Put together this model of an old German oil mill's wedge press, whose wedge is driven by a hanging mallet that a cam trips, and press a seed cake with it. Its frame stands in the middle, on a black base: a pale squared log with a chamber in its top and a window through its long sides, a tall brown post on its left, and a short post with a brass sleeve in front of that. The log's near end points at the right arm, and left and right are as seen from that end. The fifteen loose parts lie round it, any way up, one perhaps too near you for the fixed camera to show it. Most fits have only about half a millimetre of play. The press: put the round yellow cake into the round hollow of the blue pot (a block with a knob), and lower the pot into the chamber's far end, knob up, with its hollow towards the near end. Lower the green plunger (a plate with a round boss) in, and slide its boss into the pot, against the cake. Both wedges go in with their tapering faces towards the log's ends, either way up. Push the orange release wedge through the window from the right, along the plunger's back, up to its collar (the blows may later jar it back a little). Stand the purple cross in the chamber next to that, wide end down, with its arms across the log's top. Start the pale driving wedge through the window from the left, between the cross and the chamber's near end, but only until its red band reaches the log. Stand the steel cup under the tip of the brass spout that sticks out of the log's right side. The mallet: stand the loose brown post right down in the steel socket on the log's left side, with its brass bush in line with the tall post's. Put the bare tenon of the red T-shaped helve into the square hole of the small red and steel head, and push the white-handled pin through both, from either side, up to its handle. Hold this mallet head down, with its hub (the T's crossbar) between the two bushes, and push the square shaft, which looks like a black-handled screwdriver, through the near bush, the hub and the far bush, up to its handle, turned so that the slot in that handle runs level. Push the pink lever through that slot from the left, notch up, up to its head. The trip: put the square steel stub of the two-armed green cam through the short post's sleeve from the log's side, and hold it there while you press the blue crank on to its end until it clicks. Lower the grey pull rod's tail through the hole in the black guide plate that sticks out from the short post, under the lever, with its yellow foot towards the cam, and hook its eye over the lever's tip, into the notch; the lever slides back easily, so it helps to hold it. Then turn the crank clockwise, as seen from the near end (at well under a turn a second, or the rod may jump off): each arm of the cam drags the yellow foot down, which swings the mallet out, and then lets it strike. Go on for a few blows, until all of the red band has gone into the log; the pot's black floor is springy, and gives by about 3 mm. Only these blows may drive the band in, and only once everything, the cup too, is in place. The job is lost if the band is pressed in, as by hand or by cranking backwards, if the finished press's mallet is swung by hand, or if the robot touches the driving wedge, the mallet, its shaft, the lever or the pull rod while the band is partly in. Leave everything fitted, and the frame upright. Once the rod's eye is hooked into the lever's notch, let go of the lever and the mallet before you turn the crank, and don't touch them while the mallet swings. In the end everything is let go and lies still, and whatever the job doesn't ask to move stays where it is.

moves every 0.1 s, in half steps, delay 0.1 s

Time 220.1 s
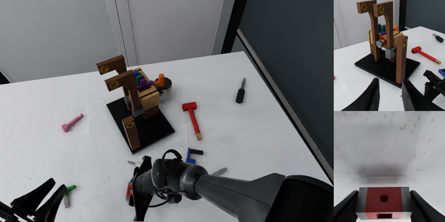C555 R471661290452588503493500400048 L442609281538518591592499461024

hold
R500504502
R498510502498504502490
R498512502
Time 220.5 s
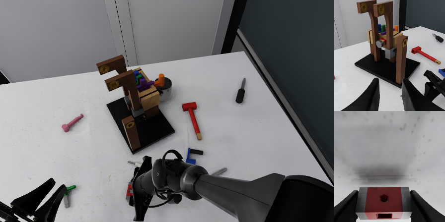C555 R471661291452587504492500400048 L442609281538518591592499461024

R500514500
R500514500
R500510500
R500506500
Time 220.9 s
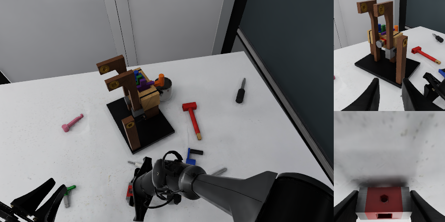C555 R471663291451587503492499400048 L442609281538518591592499461024

hold
hold
hold
R500500498500502500516
